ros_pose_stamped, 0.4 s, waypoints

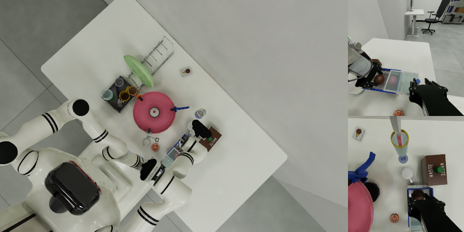R 388 -195 50, -1 0 -100, 1 -100 0, 44. L 207 -194 78, 9 -63 -77, -99 -14 1, 36. Camera 368 -105 1354, 6 4 -100, 68 -73 1
right_pose: {position: {x: 0.3879, y: -0.1954, z: 0.0504}, orientation: {x: 1.000, y: 0.004, z: -0.004, w: 0.002}}
right_gripper: {position: 0.0436}
left_pose: {position: {x: 0.2069, y: -0.1941, z: 0.0778}, orientation: {x: 0.712, y: -0.616, z: 0.254, w: 0.224}}
left_gripper: {position: 0.0365}

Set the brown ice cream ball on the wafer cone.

right_pose: {position: {x: 0.3872, y: -0.1962, z: 0.0594}, orientation: {x: 1.000, y: 0.005, z: -0.004, w: 0.002}}
right_gripper: {position: 0.0297}
left_pose: {position: {x: 0.2070, y: -0.1942, z: 0.0778}, orientation: {x: 0.711, y: -0.616, z: 0.254, w: 0.224}}
left_gripper: {position: 0.0356}
